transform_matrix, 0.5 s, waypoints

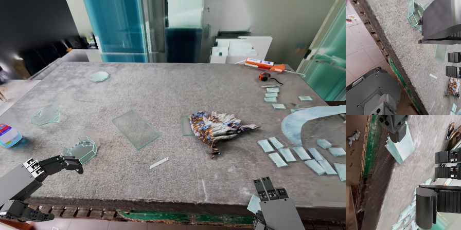R 284 -339 66, 47 -19 -86, -79 34 -51, 72, tips -59 -51 145, -79 -133 144, -55 -152 142, -6 -90 64. L 270 373 196, -7 -35 -93, 99 -16 -1, 123, tips -61 49 146, -92 187 127, -70 213 122, -11 105 32. Base. Camera 58 1 738, 72 0 -69, 0 -100 -1
right matrix: -0.387 -0.790 0.475 0.284 -0.922 0.340 -0.185 -0.339 -0.015 -0.509 -0.860 0.066; gripper: 0.072; thumb: -0.059 -0.051 0.145; index: -0.079 -0.133 0.144; middle: -0.055 -0.152 0.142; ring: -0.006 -0.090 0.064
left matrix: 0.144 0.987 -0.067 0.270 0.923 -0.158 -0.350 0.373 -0.356 -0.012 -0.934 0.196; gripper: 0.123; thumb: -0.061 0.049 0.146; index: -0.092 0.187 0.127; middle: -0.070 0.213 0.122; ring: -0.011 0.105 0.032
base: 0.000 0.000 0.000

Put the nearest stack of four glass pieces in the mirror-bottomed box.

right matrix: -0.386 -0.756 0.529 0.270 -0.923 0.313 -0.225 -0.331 0.005 -0.575 -0.818 0.050; gripper: 0.062; thumb: -0.059 -0.057 0.142; index: -0.074 -0.124 0.140; middle: -0.050 -0.143 0.139
left matrix: 0.146 0.987 -0.067 0.270 0.923 -0.160 -0.350 0.372 -0.357 -0.011 -0.934 0.196; gripper: 0.124
